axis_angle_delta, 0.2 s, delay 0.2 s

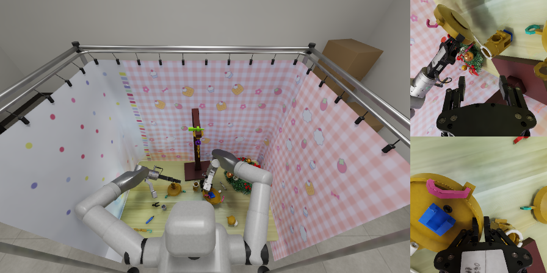R 389 -26 113, -37 32 -87, 25 94 24, 8. L 423 152 167, 1 -86 -51, 43 46 -78, 51. Camera -113 -31 1173, 69 0 -72, 0 -100 1

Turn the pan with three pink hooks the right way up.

right position: -2.2 -0.7 -2.0; rotation: -0.48 -0.57 0.67 18.0; gripper: 0.0
left position: -1.7 2.6 -1.7; rotation: 0.74 0.60 0.30 17.6; gripper: 5.1
